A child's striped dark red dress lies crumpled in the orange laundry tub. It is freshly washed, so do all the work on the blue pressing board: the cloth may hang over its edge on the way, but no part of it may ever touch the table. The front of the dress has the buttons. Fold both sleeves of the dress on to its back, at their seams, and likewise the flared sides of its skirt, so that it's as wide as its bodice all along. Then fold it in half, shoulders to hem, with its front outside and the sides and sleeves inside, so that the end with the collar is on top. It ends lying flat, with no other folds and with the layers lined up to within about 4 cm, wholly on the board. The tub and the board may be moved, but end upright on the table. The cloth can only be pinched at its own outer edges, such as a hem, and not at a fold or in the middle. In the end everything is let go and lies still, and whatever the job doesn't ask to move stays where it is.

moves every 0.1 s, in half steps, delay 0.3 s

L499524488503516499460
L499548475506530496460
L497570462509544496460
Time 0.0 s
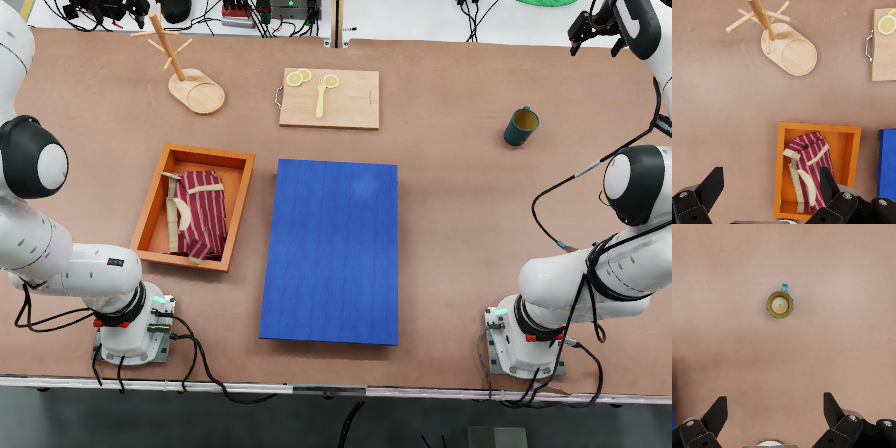C567 R650708443502600494600498497089e635655332 L382704454497600499600503491088e372655338

L496578446510548494465
L495578435513550493480
L495576430513552491490
L495574430513552491500
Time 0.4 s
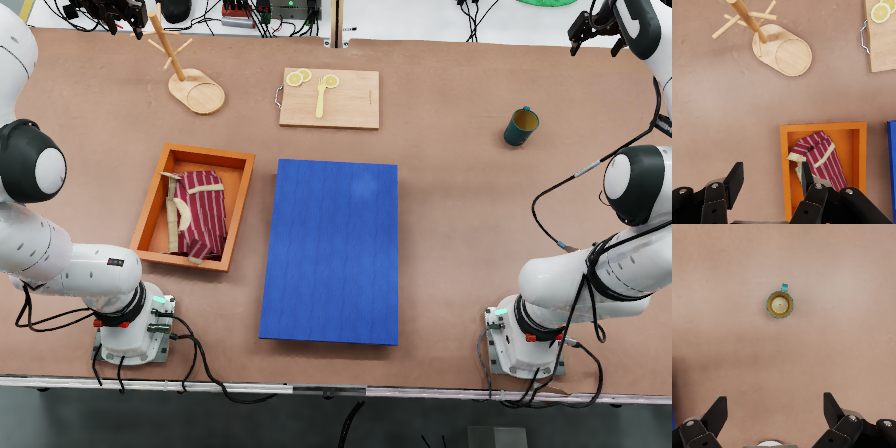C567 R650708443502600494600498497089e635655332 L382713454497600502597503474046e371654334

L497574431515552492500
L500576435515550492500
L503576437515552492500
L505576437517552493500
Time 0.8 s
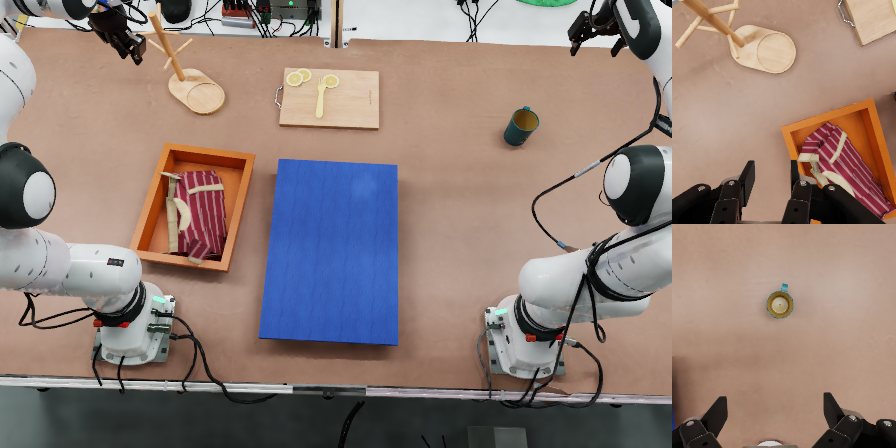C567 R650708443502600494600498497089e635655332 L380726446501600507585504447037e370653322

L507574438517552493500
L507572438519552494500
L507570438518552496500
L508570439518552496500
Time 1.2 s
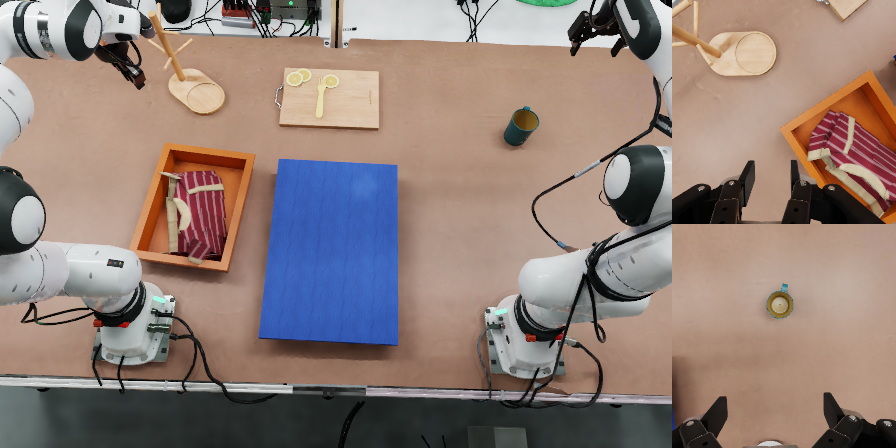C567 R650708443502600494600498497089e635655332 L379737440503599512570506429037e369653313

L508568439518550496500
L509568442520550497500
L508568444520550497500
L508568444521552497500
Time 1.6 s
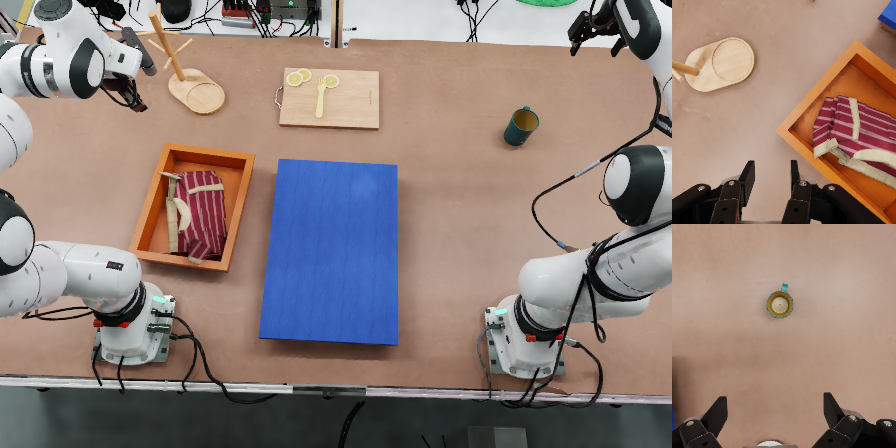C567 R650708443502600494600498497089e635655332 L379751432507598518547513412037e366654305

L508566444521552499500
L508566444521552499500
L510564445522550500500
L509564446523550503500
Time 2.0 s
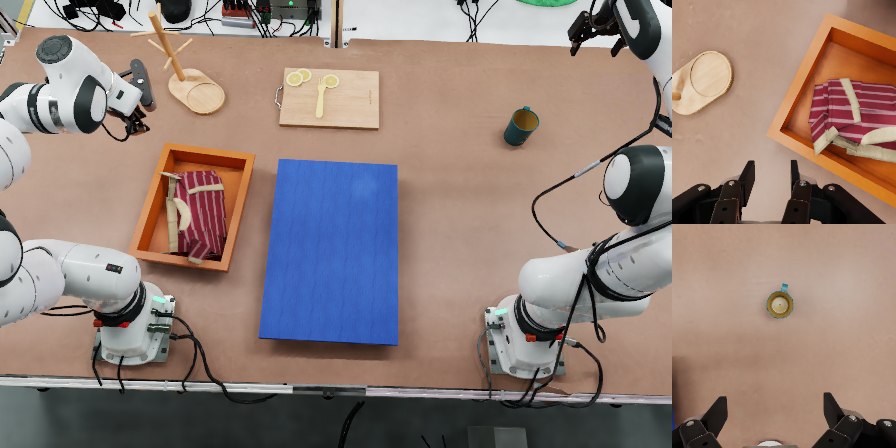C567 R650708443502600494600498497089e635655332 L378764426511597523523521405037e362656301

L509566446523552503500
L508560450522548505500
L507552454521544506500
L507540463518536505500
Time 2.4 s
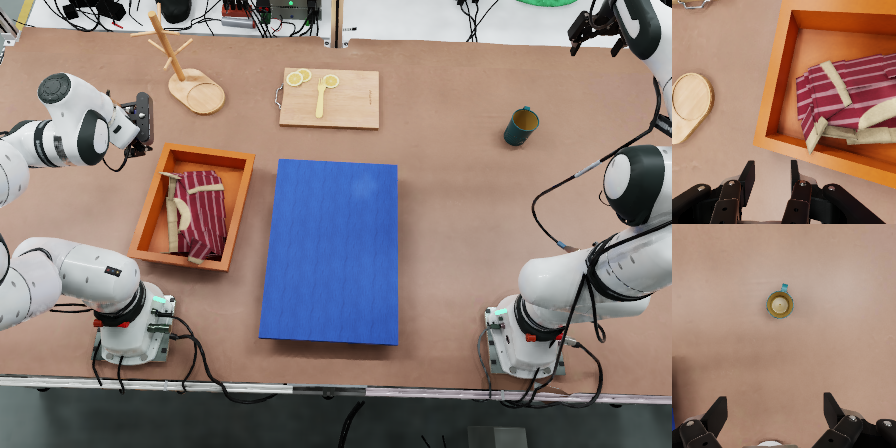C567 R650708443502600494600498497089e635655332 L378776419515595529498529404037e358657299

L511520474514526503500
L514512482514522498500e359552482
L519508485513516496500e361556481
L524506483514516494500e378554480
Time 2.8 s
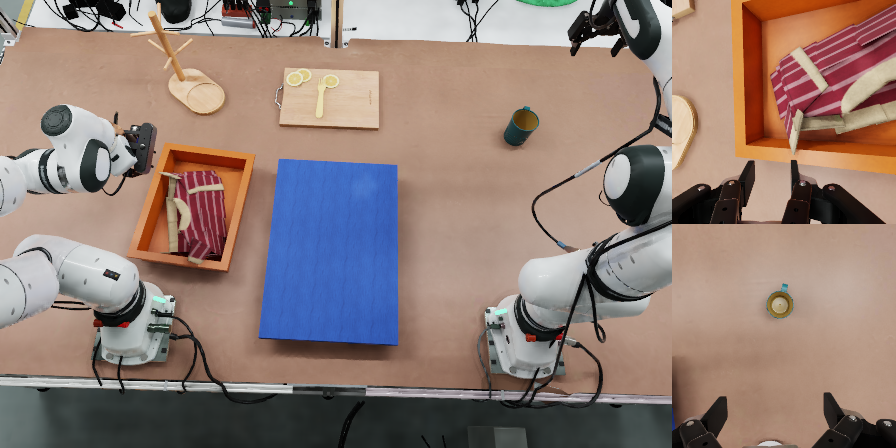C567 R650708443502600494600498497089e635655332 L376784414515594531480533408037e350659299

L526504484513514493500
L524502488511512492500
L522502489510512494500
L519502489509510496500
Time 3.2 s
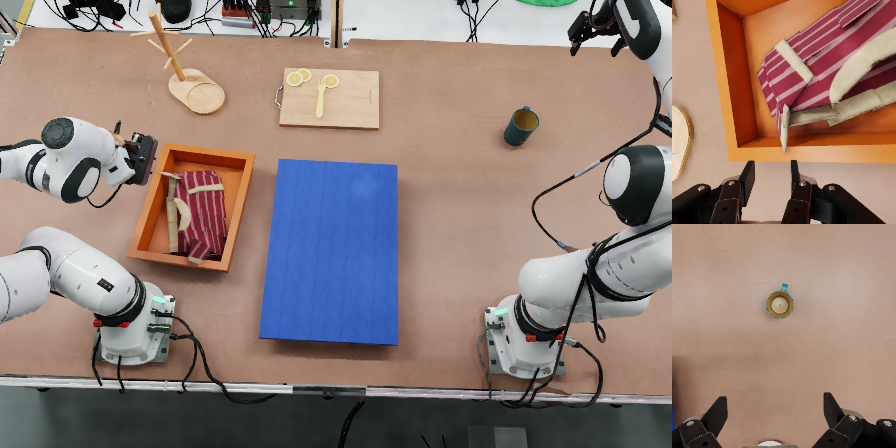C567 R650708443502600494600498497089e635655332 L376787413516593534473537411037e339662300

L518502491507510495500
L521496495505506494500
L519490498505504494500
L518488500505502496500
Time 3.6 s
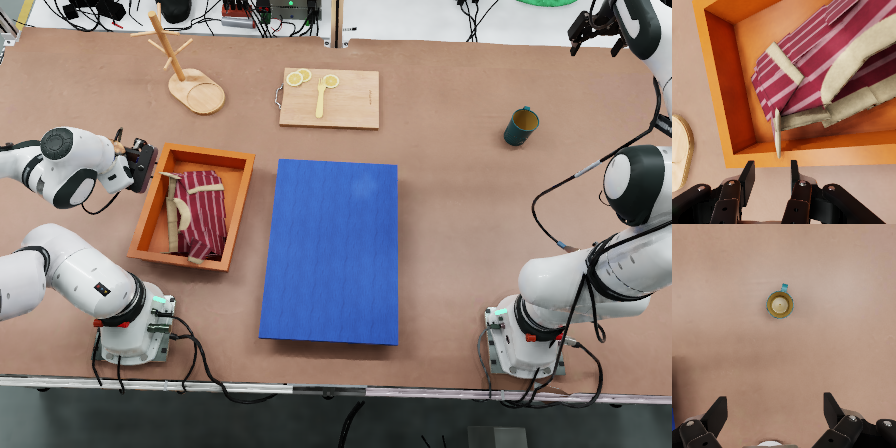C567 R650708443502600494600498497089e635655332 L376789411518592535468539414037e333665300

L518486500505502496500
L518486500505502496500
L518486500505502494500
L515488501503500495500
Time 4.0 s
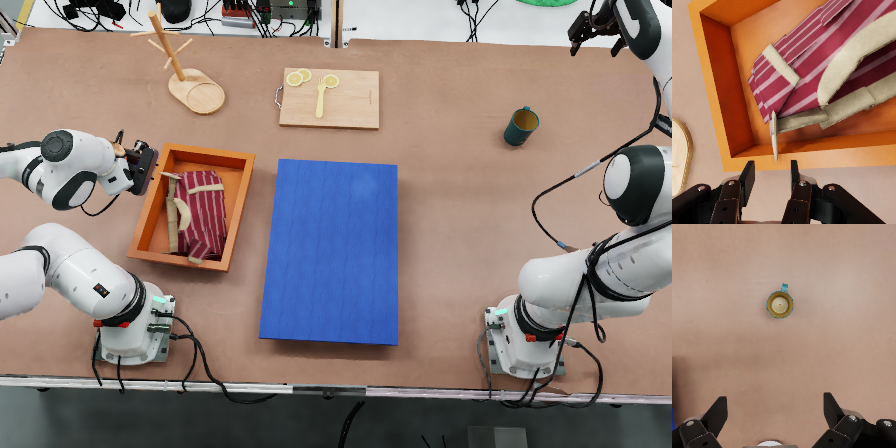C567 R650708443502600494600498497089e635655332 L377790411518592535467539414037e331666300

L510492498
L505496498
hold
L496504498
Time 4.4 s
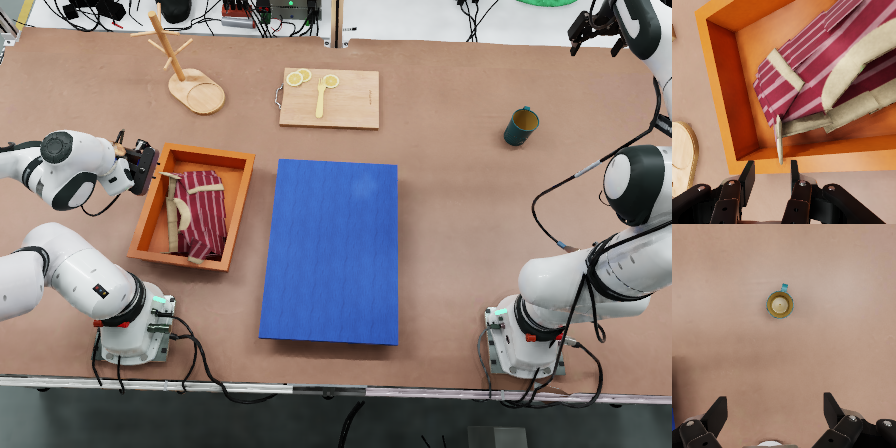C567 R650708443502600494600498497089e635655332 L379788411521590537467542415037e329667299

L496504500
L496504500
L496502500
L496502503
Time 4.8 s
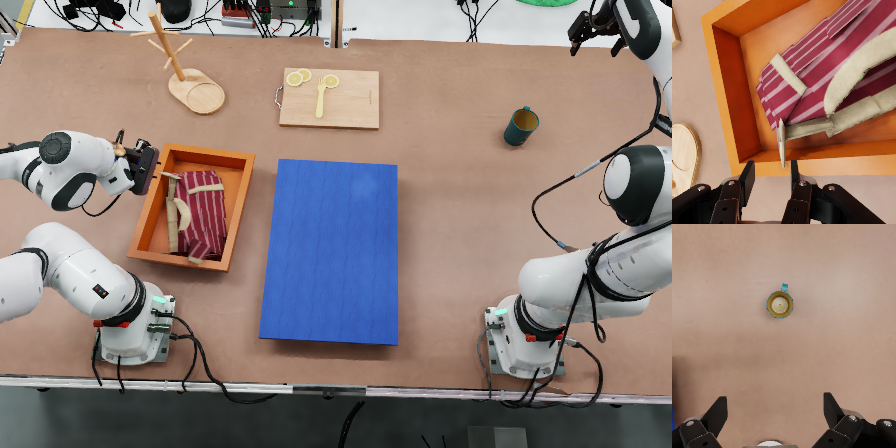C567 R650708443502600494600498497089e635655332 L379788411521591537468542415037e328668298

L496502503
hold
L496500503
L496500503
L498524508503502495492
L500546513505502487492
L503564517506502483493
L495576518504504488500
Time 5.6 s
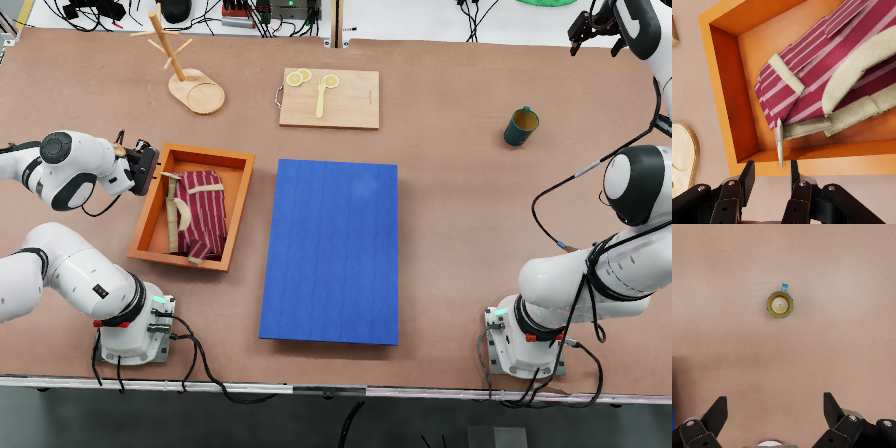C567 R650708443502600494600498497089e635655332 L379788411522590537468542415036e328667301

L485564517e587444677
L480554521501506507500
L481538528503502508500
L483524525504500505500e558486588
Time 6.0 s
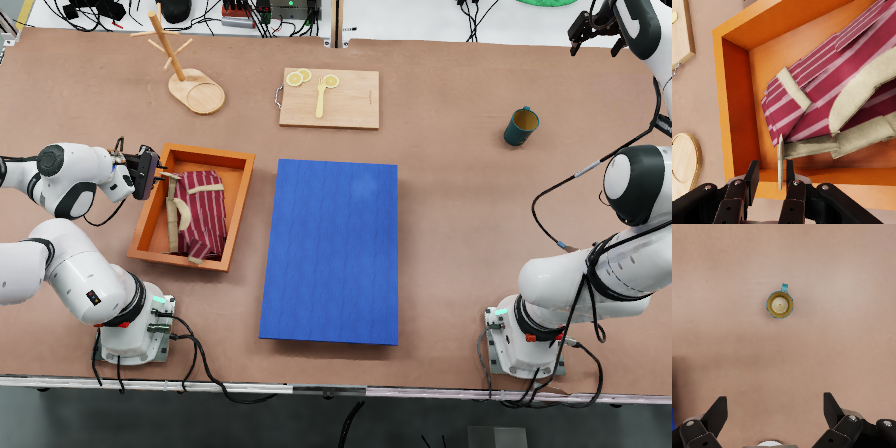C567 R650708443502600494600498497089e635655332 L383796411534586538474548416029e331663316

L485520521504500505500e548492569
L484514523506498505500
L485512526506498505500
L485510526506498505500
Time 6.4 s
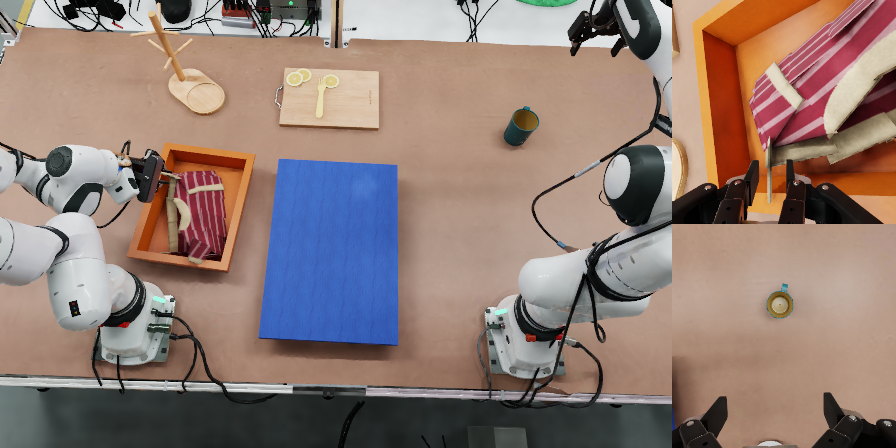C567 R650708443502600494600498497089e635655332 L383802412534587536471546416029e339660334

L484510523506498505500
L485508521509498505500
L484504519509498505500
L486498515508500502500
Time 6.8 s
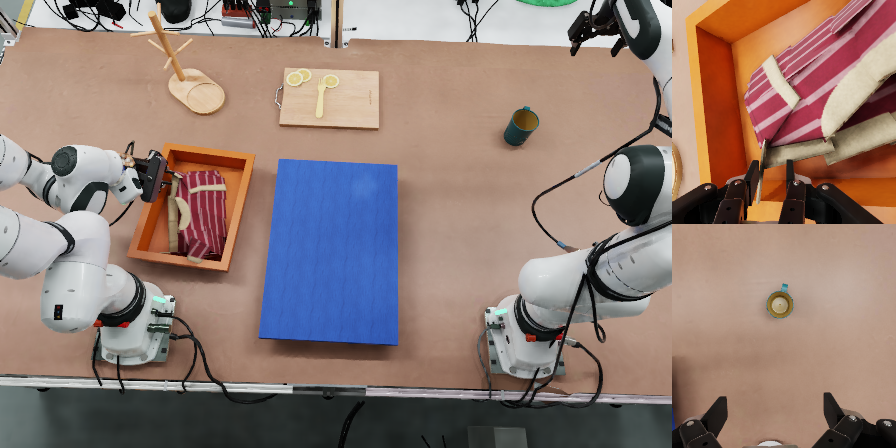C567 R650708443502600494600498497089e635655332 L384805414533587536471545416029e341660339

L486494511508498502500
L483492512508498502470e506498501
L483492512508498502470
L483492512508498502472
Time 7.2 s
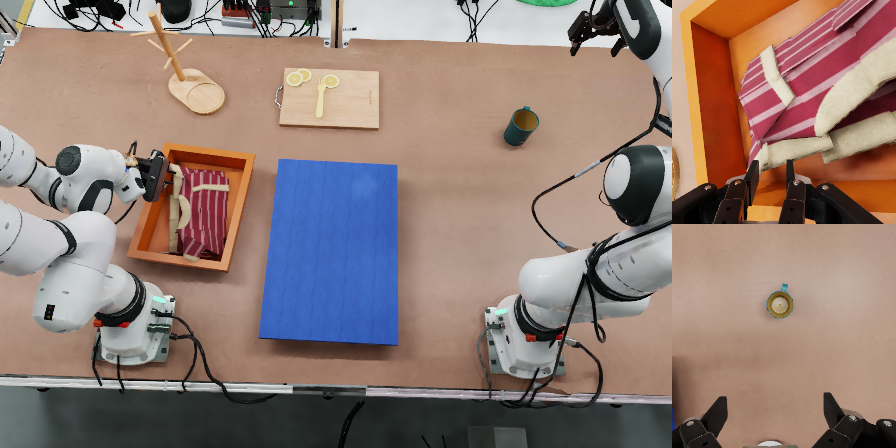C567 R650708443502600494600498497089e635655332 L384806415533587536471545416029e342661342

L484494510507498504487
L488496505
L496498500
hold
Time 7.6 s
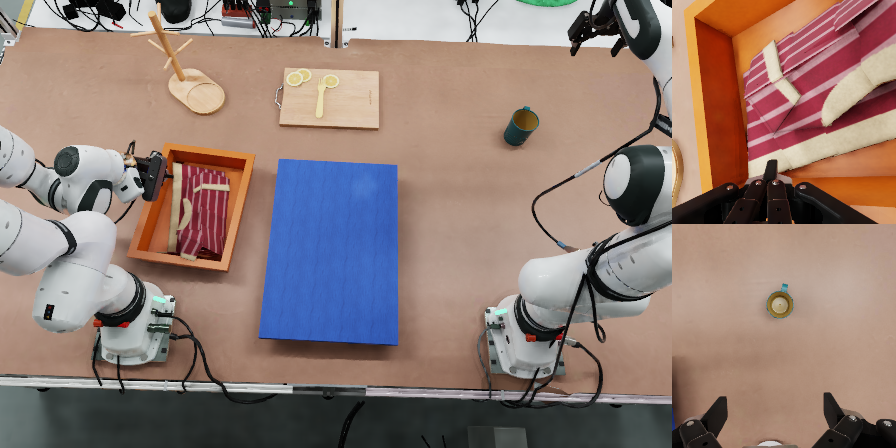C567 R650708443502600494600498497089e635655332 L382806416532586539472548417000e342661342

L496500498
L494500499
L496500500
hold
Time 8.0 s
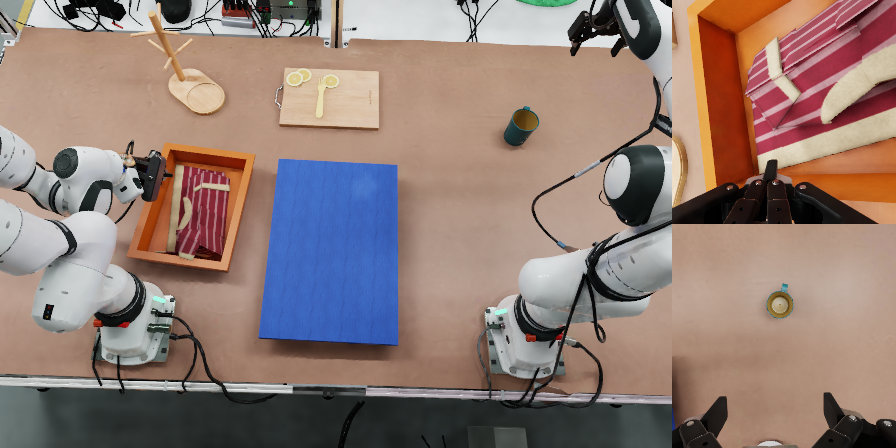C567 R650708443502600494600498497089e635655332 L382805416532586539471548417000e343661342

hold
hold
hold
hold
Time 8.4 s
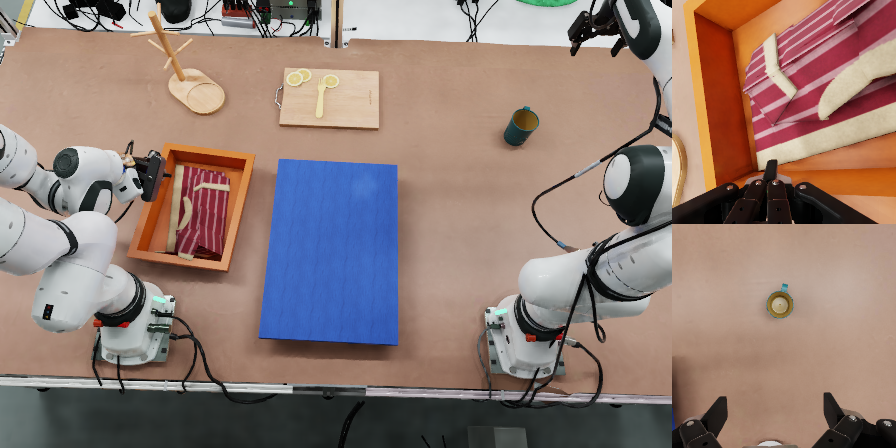C567 R650708443502600494600498497089e635655332 L382805416531587539470548417000e344660342

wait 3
L507500499501512507532
L511500496502524514532
L513498496503536524530
L513500493502544530518
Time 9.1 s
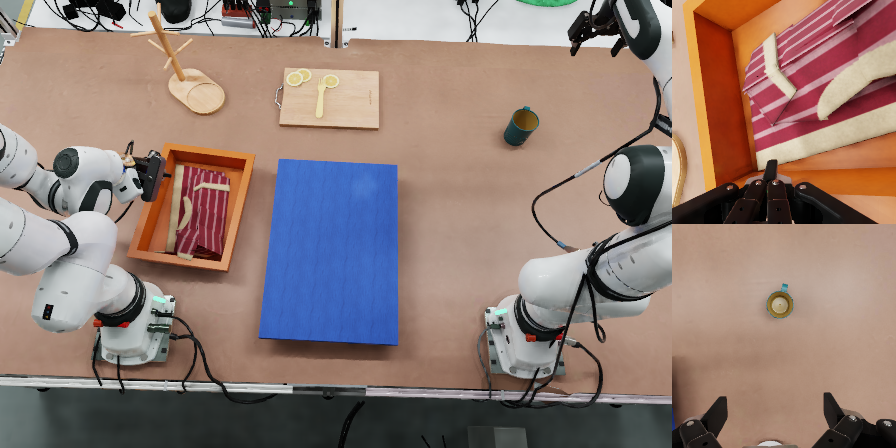C567 R650708443502600494600498497089e635655332 L382805416531587539469548418007e345660342

L505500496502548535507
L496500500503548538500
L490500502504546536500
L489500504502546535500
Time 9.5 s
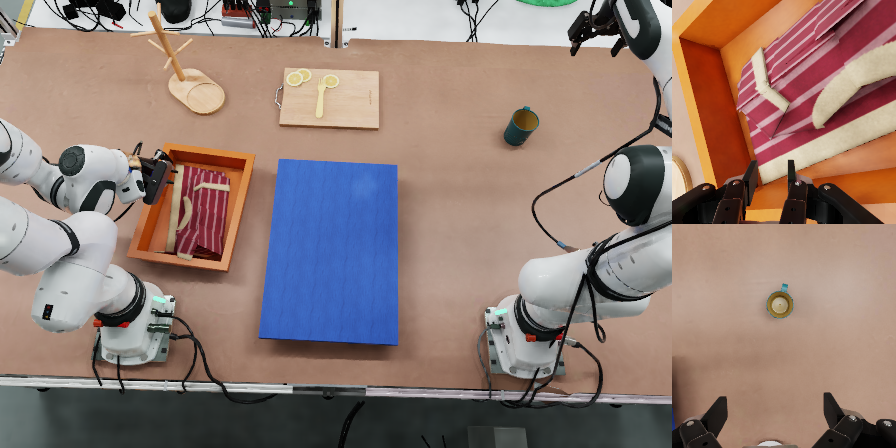C567 R650708443502600494600498497089e635655332 L387805414530589535451546426031e348659342

L489500504501546534500
L488498510502544532500
L491492518504544527500e391524458
L500486518505546521500
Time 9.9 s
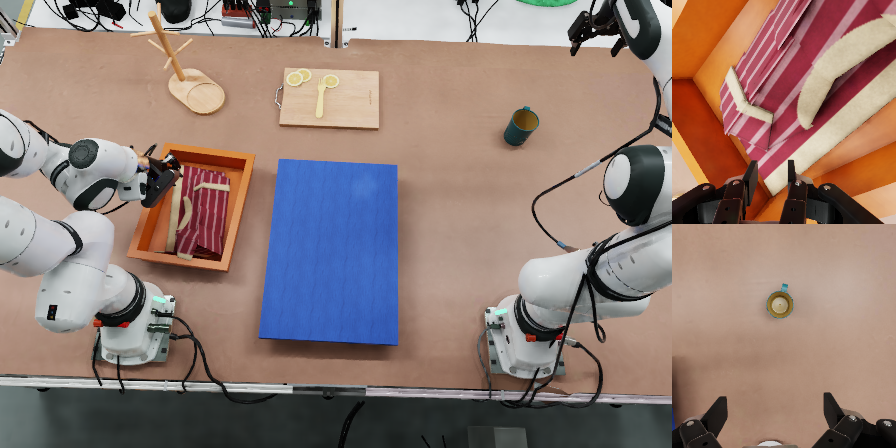C567 R650708443502600494600498497089e635655332 L388806412523593529428536441031e352657340

L505482516503548520500
L508480515504550518500
L507480517503548517500
L505480516502548519500
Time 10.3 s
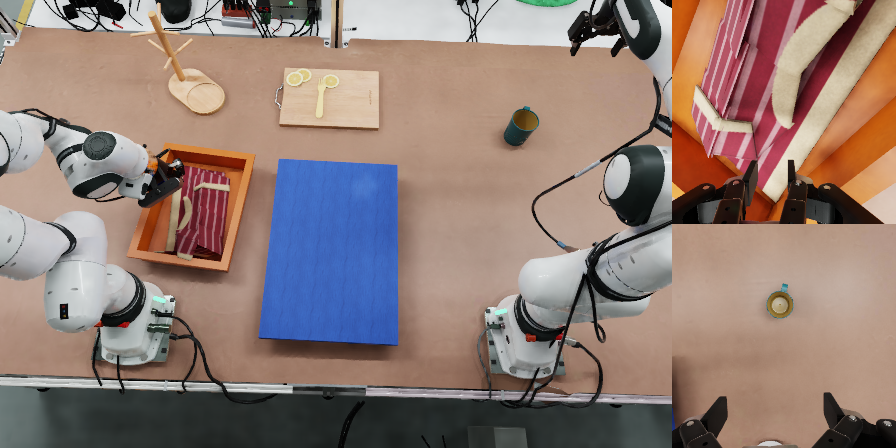C567 R650708443502600494600498497089e635655332 L389807411515596524412524459031e346658337

L503482517499548520500
L503482515499548520500e429534486
L505482516499548520500
L508482515497548519500
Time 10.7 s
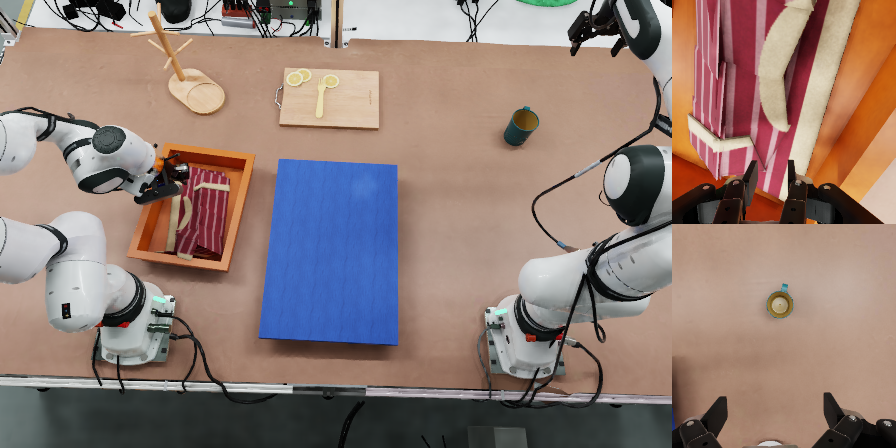C567 R650708443502600494600498497089e635655332 L391807410510598519402513485031e337662335

L510482516495548518500
L510480516495548518500
L503482520498534513500
L498482521500518509500
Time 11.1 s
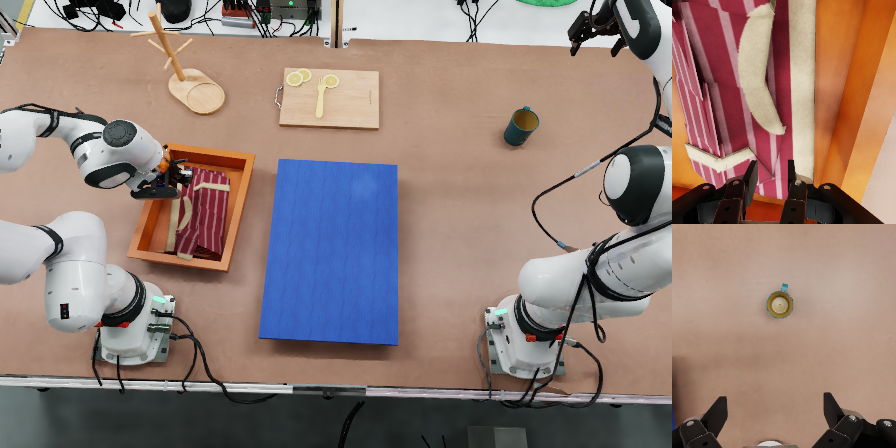C567 R650708443502600494600498497089e635655332 L393807409506599515400505507031e333663336

L492482521500508504500
L490484520e466518492
L489484521
L492482521
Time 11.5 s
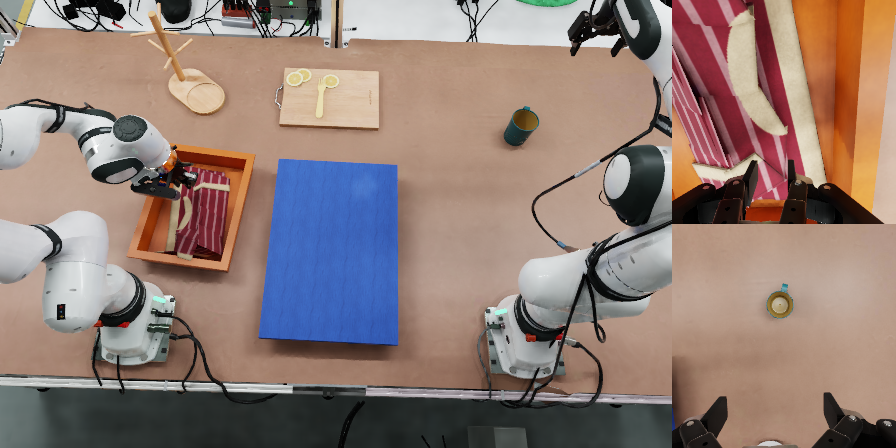C567 R650708443502600494600498497089e635655332 L395806409503599513402501520031e332665337

L493484519
L496488512
L495494504
L496500498
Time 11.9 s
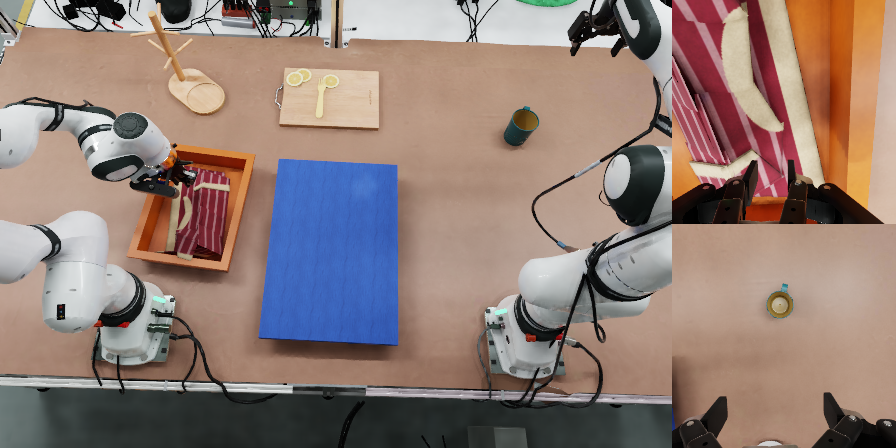C567 R650708443502600494600498497089e635655332 L394805411502599513402500521031e329666337

L495502497
L495502497
L495504497
L496504495
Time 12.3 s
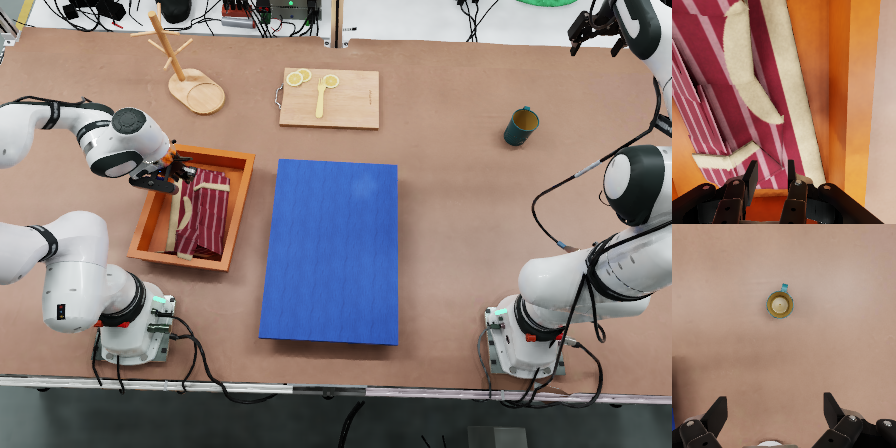C567 R650708443502600494600498497089e635655332 L394804412503599513402501521031e327667337

L496504495
L496504495
L497504496
L496502498
hold
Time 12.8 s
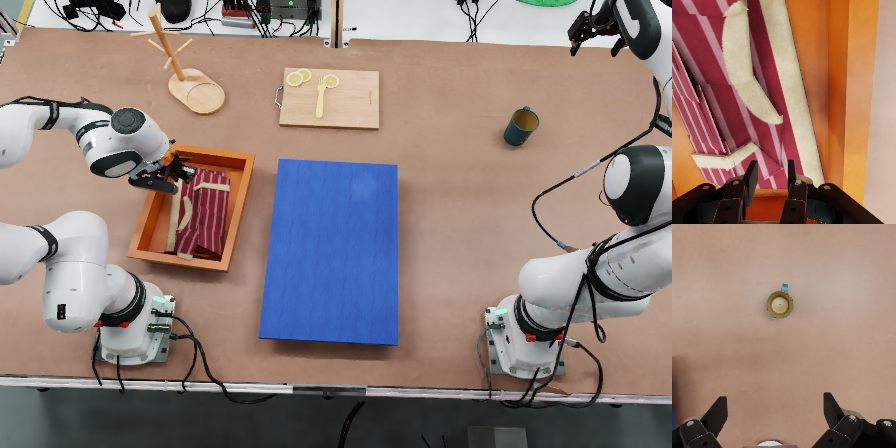C567 R650708443502600494600498497089e635655332 L394804412503599513402501521031e327667336

L496502503
L496502503
L496502503
hold
hold
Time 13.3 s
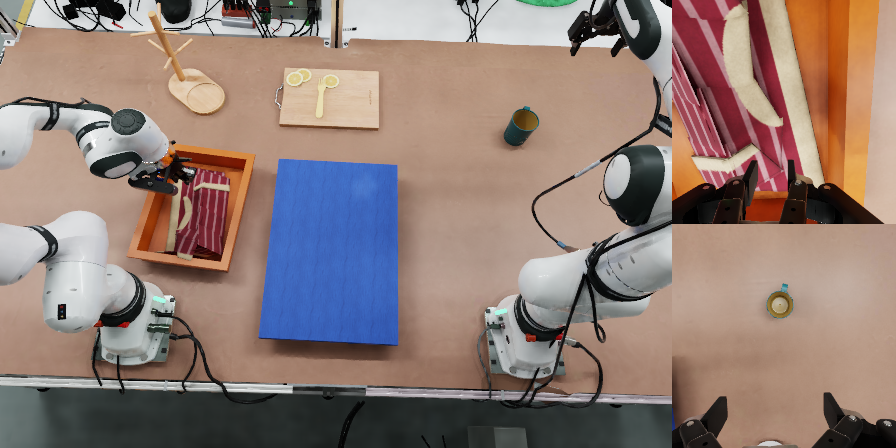C567 R650708443502600494600498497089e635655332 L393804411503599512402500521031e327667336

hold
L503498504
L503498504
L503498504
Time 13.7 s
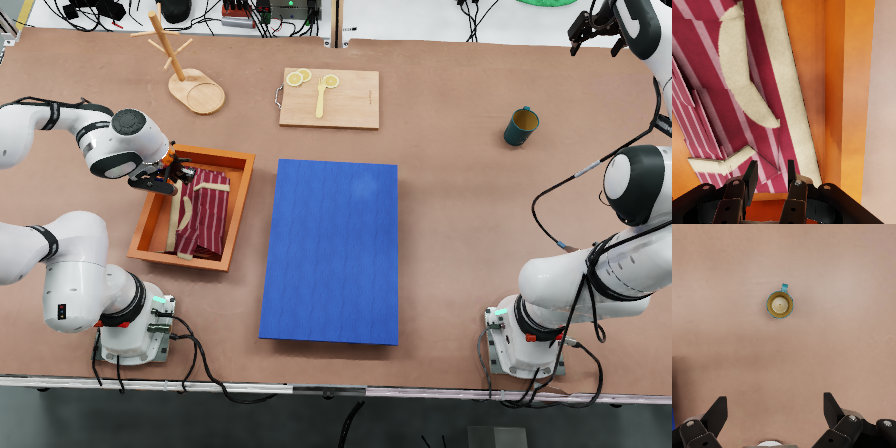C567 R650708443502600494600498497089e635655332 L393805411502599512402499521031e327667336

hold
hold
hold
L500526500489502499500
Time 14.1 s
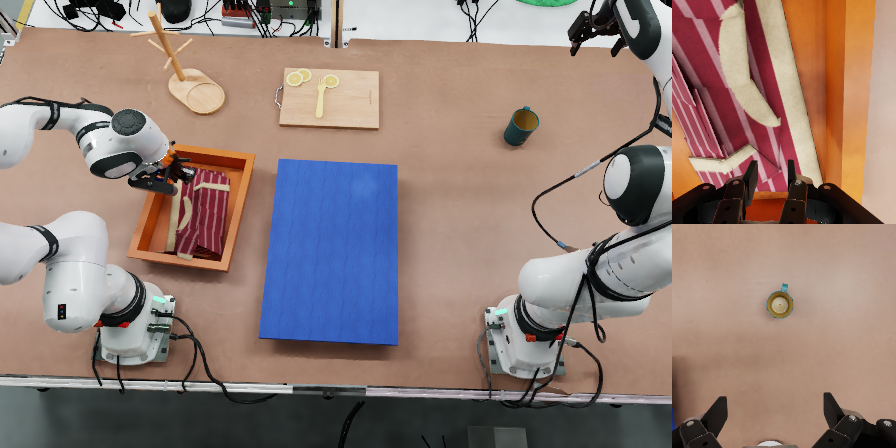C567 R650708443502600494600498497089e635655332 L393804411502599513402500521031e328667338

L500546500479502498500
L501556503474504498500
L504554506476502499500
L504548505479502498500
L504540500480502499500
L505530496483500498500
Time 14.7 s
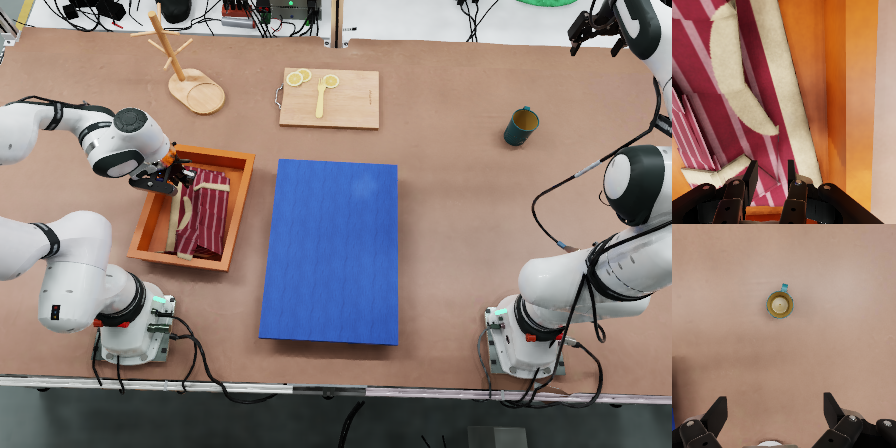C567 R650708443502600494600498497089e635655332 L392811411503600506403502523031e328669343

L508526493486500497500
L511526492488498496500
L512526490489498495500
L513526493489498495500e472534528
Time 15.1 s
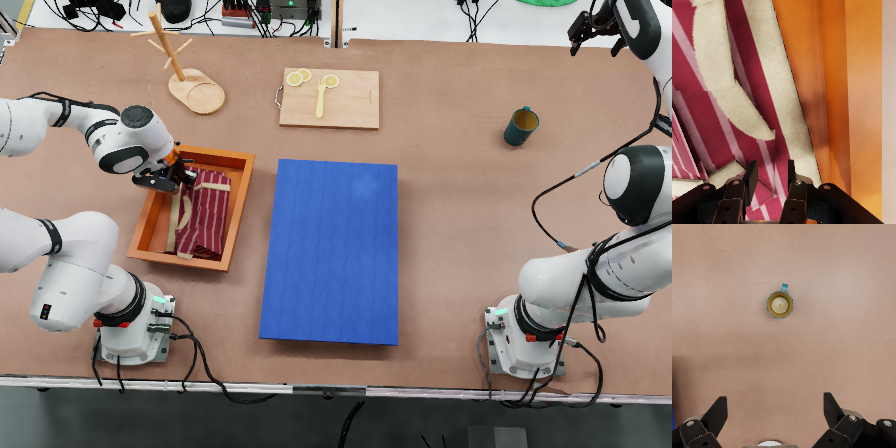C567 R650708443502600494600498497089e635655332 L392815413501600502403501524031e329670350

L513524496492498494500
L515524497492498494500
L515526497494498495500
L515522497494498495500
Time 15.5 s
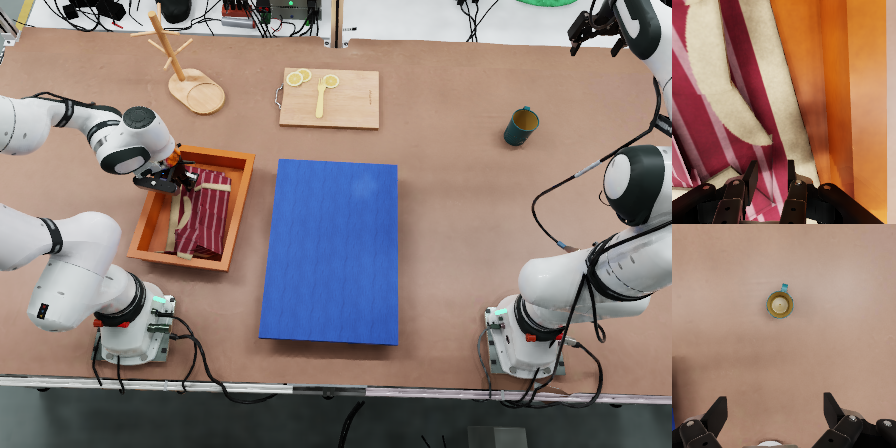C567 R650708443502600494600498497089e635655332 L391817412501600500403501524031e329671352

L517518497494498495500
L516514499495496493468
L514514498495496493468
L515514497494496495470
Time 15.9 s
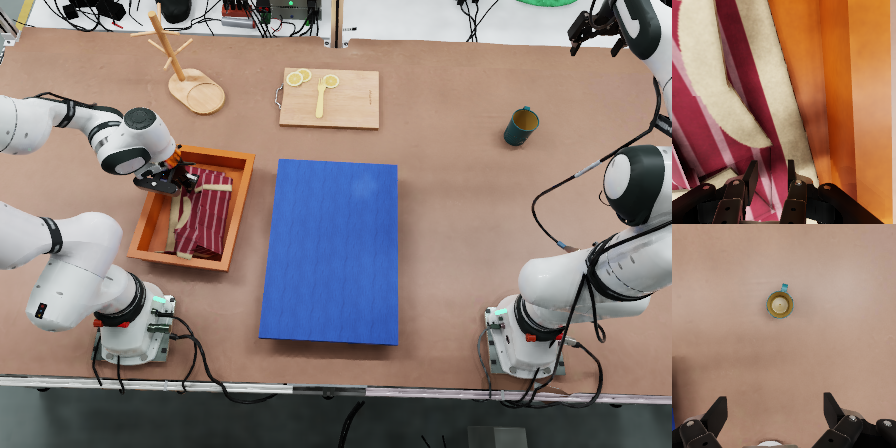C567 R650708443502600494600498497089e635655332 L391819412501600500403501525031e329672353

L515514497494496495485
L513512496494498495488
L512510495496498495488
L506508492496500498488
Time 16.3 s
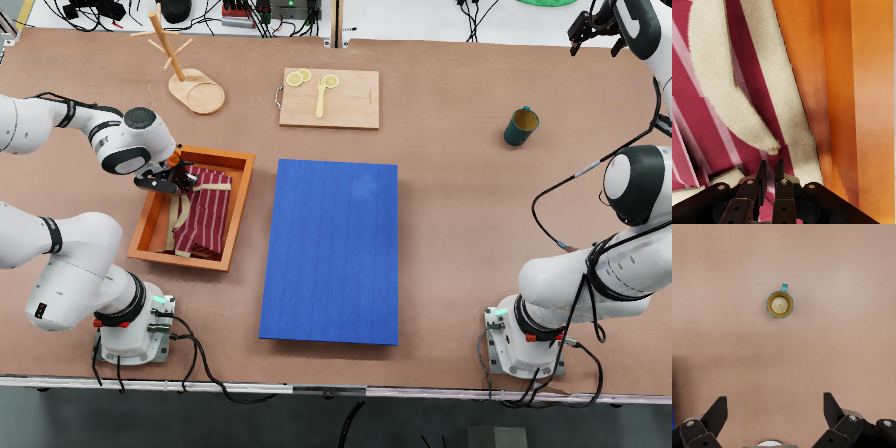C567 R650708443502600494600498497089e635655332 L392819412502600499403502524011e328673354

L500508491
L494506490
L492506489
L492506489
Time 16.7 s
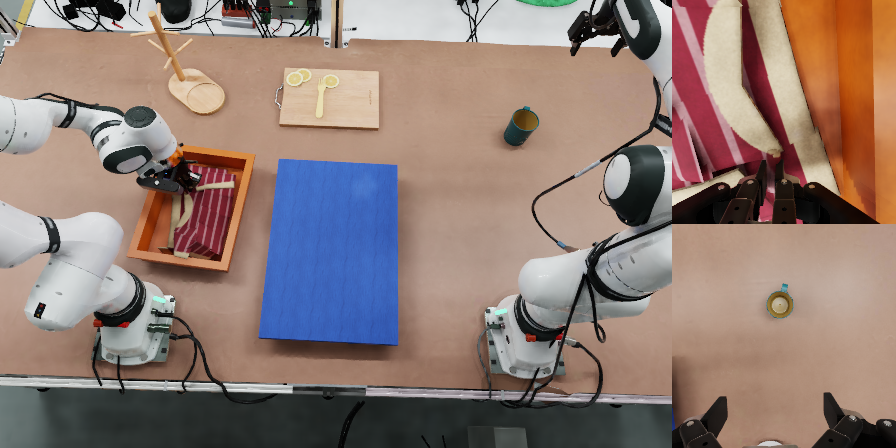C567 R650708443502600494600498497089e635655332 L394820413505600499403505523011e326675355

L492506489
L492506489
L492506489
L492506489
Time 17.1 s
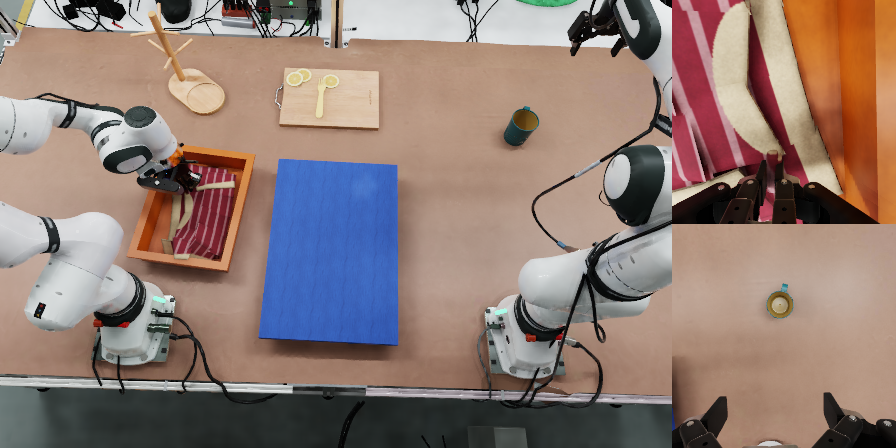C567 R650708443502600494600498497089e635655332 L394820413505600499403505523011e326676355

L491506491
L491506491
L491506491
L491506491
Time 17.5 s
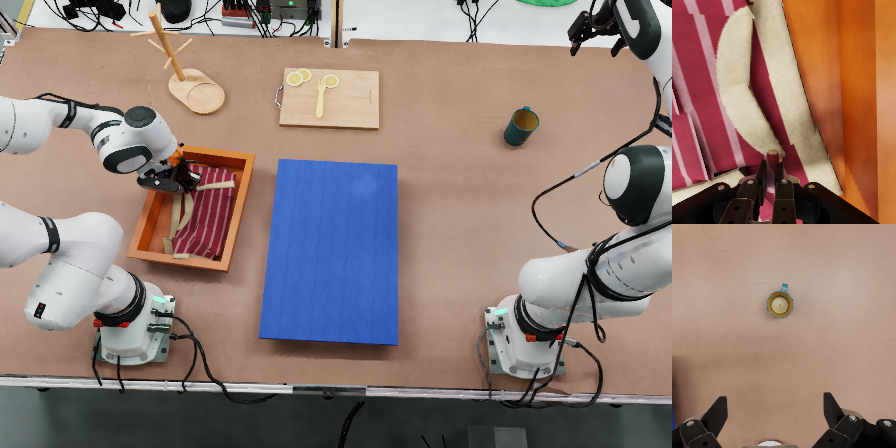C567 R650708443502600494600498497089e635655332 L394820413505600499403505523011e326676355

L491506491
L491506491
L491506491
L491506491
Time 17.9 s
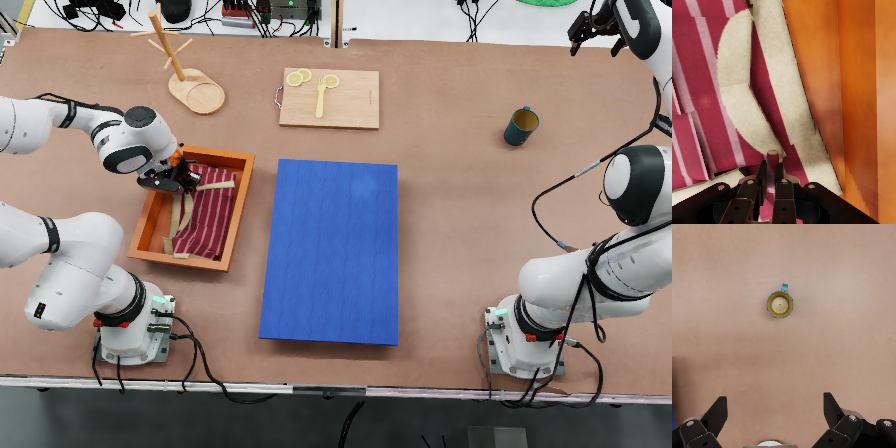C567 R650708443502600494600498497089e635655332 L394820413505600499403505523011e326676355

L491506491
L494476486498496504490
L497446480497492505490
L498418477497490505490
L498422474498490504490
R487496491501494503490 L494420468497492505490
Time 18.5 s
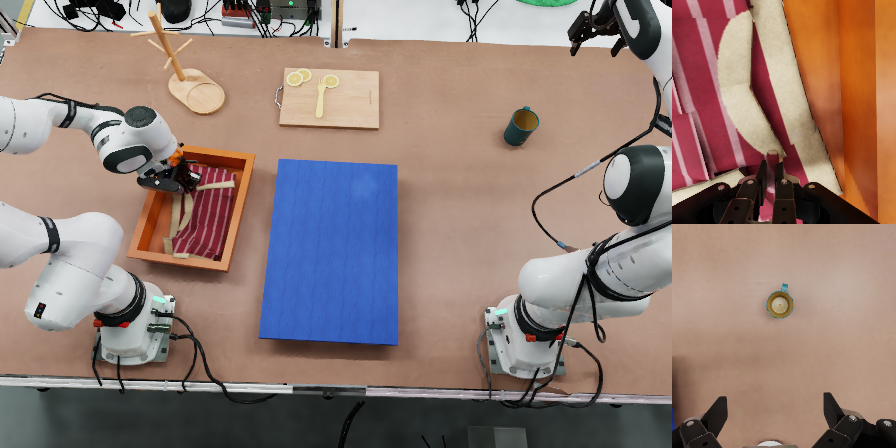C567 R650708443502600494600498497089e635655332 L395816413505600499402505521011e325674352

R476494481502490505490 L494420459495490504490
R463490472501484507490 L499414454494490504490e481486410
R462490469500486509500 L502430456495494502490e479496427
R457486460502484510500 L507428454493492501490
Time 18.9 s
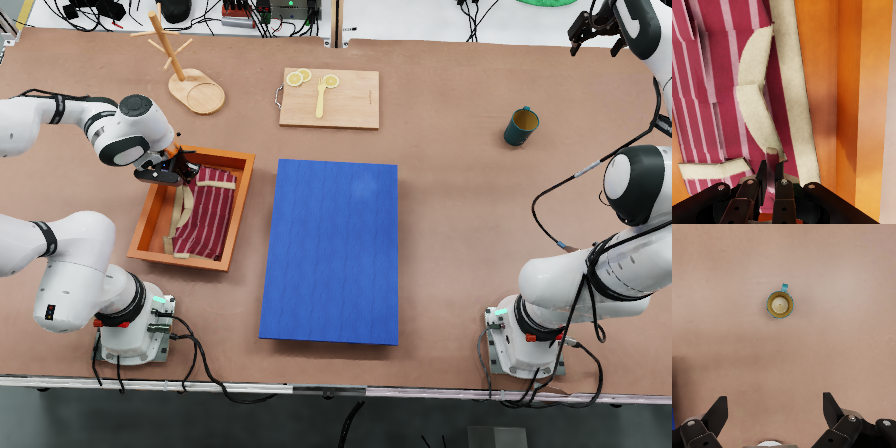C567 R650708443502600494600498498079e635655331 L395805413503600500401503516011e323672343

R454484454501482512500 L514424451490490497490
R450484448503480513500 L517414448490488497490
R457486453502484510500 L516430452492492498490
R457488451502484510500 L513426453494490499490
